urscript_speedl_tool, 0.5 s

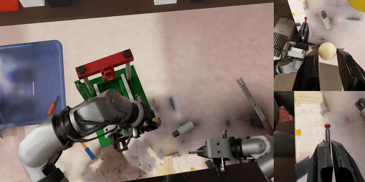R 181 883 71, -72 69 -3, -4 0 100, 6. L 41 738 133, 56 83 -3, -21 17 96, 23. Camera 899, 0 96 27, 100 0 0

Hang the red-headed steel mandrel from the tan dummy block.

speedl(in_tool([0.106, 0.058, -0.054, -0.17, 0.22, -0.07]), a=5) # right
rq_move(255) # right
speedl(in_tool([0.000, 0.000, 0.000, 0.00, 0.00, 0.00]), a=5) # left
rq_move(255) # left
